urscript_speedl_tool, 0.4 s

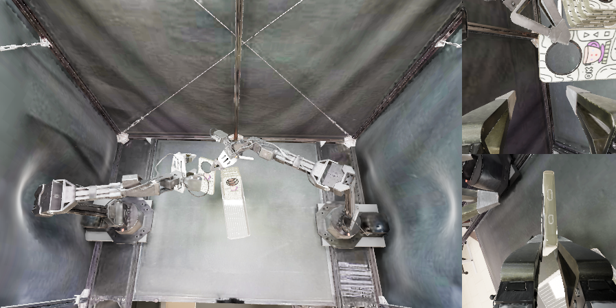R -73 1048 418, -70 70 -18, 43 60 67, 10. L -150 988 409, 49 60 64, -8 75 -65, 61. Camera 1255, 0 91 42, 100 0 0

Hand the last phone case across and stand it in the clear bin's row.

speedl(in_tool([-0.104, -0.026, -0.075, 0.03, -0.02, -0.68]), a=5) # right
rq_move(255) # right
speedl(in_tool([-0.013, 0.010, -0.055, 0.00, 0.00, 0.01]), a=5) # left
rq_move(0) # left
